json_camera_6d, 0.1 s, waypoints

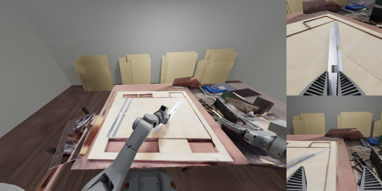R 525 143 486, 0 -30 95, 100 -2 -1, 119. L 216 171 705, 57 8 82, 73 40 -55, 18. Base. Camera 632, -3 -79 -62
{"right": {"position": [0.525, 0.143, 0.486], "rotation": [-0.016, -0.953, -0.303, 1.000, -0.015, -0.006], "gripper": 0.119}, "left": {"position": [0.216, 0.171, 0.705], "rotation": [0.366, -0.915, -0.171, 0.734, 0.397, -0.551], "gripper": 0.018}, "base": [0.000, 0.000, 0.000]}

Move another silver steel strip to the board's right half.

{"right": {"position": [0.524, 0.144, 0.486], "rotation": [-0.016, -0.953, -0.304, 1.000, -0.015, -0.006], "gripper": 0.119}, "left": {"position": [0.253, 0.178, 0.704], "rotation": [0.337, -0.925, -0.174, 0.763, 0.377, -0.525], "gripper": 0.015}, "base": [0.000, 0.000, 0.000]}
